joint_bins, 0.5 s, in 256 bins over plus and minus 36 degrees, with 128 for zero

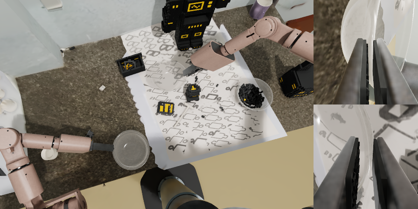R joints -20 66 7 -55 110 58 25, 544 -155 85, 8 61 -79, -10 -78 -61, 9. L joints -105 -89 82 -93 -65 121 -6, 319 228 60, -27 -83 -48, -12 -47 87, 3. Camera 214 64 833, 29 -7 -96, -25 -97 0

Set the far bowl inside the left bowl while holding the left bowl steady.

130 127 128 126 128 129 130 21 128 128 128 128 128 128 128 4
